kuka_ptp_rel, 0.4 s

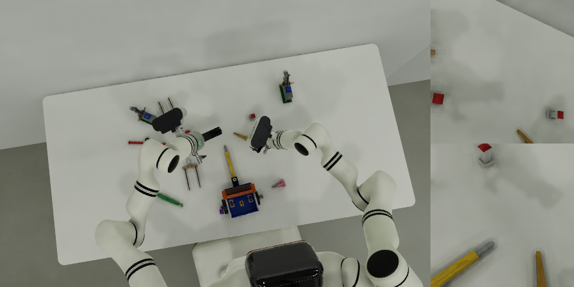R joints 43 107 -111 -66 50 62 -25, 422 -93 32, 27 35 -90, 79 -61 0, 22. L joints -57 -95 107 71 -67 -73 -50, 448 35 186, 24 -46 -86, 7 -87 49, 18. Camera 222 81 1385, 16 -3 -99, -25 -97 -1

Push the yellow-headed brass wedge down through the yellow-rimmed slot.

R: PTP_REL {A1 5.21, A2 2.59, A3 0.56, A4 8.07, A5 0.59, A6 -2.72, A7 -1.35}
R: GRIP(22.3)
L: GRIP(19.2)
